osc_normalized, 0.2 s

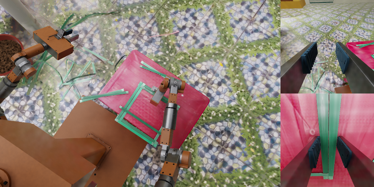R 506 -178 15, 0 0 -100, 100 -1 0, 30. L 486 337 261, 84 -12 -53, -15 -99 -1, 35. Camera 241 -193 1164, 18 10 -98, 53 -85 2

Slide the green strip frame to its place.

[0.037, -0.025, -0.002, 0.000, 0.000, 0.000, 0.42, 0.000, 0.000, 0.000, 0.000, 0.000, 0.000, 0.23]
